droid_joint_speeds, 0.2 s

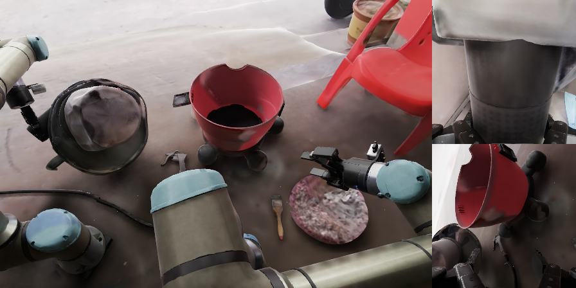R joints 36 -105 113 -61 -46 123, 400 -305 321, 31 76 -57, -5 -58 -81, 66. L joints 126 -76 94 -63 -104 -114, 249 569 216, -43 -61 -67, -22 -65 73, 73. Camera -73 -208 975, 55 21 -81, 36 -93 0

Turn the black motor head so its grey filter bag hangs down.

[-0.04, 0.05, -0.03, 0.01, -0.02, -0.05, 0.25, 0.02, -0.10, 0.10, 0.00, -0.07, -0.06, 0.62]
